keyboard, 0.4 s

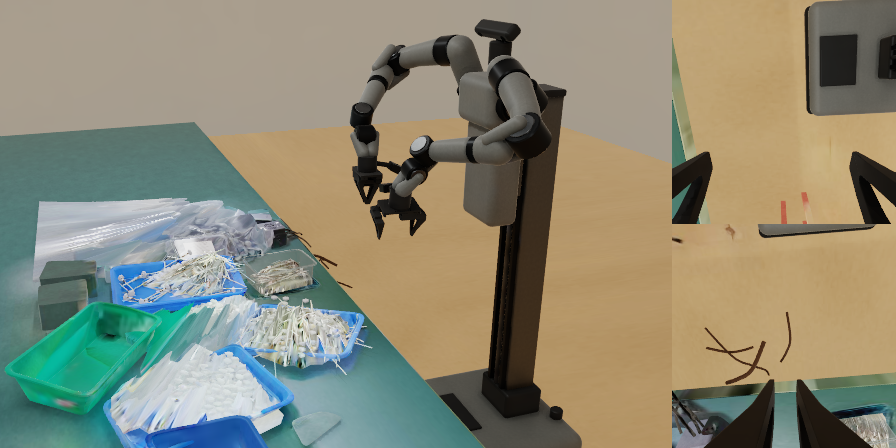R 91 664 2026, 0 100 1, 25 1 -97, 14. L 159 686 1806, -7 97 24, 96 0 27, 89. Base. Camera 833, 0 34 94, 100 0 0

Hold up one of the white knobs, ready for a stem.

B 21 2 0.0
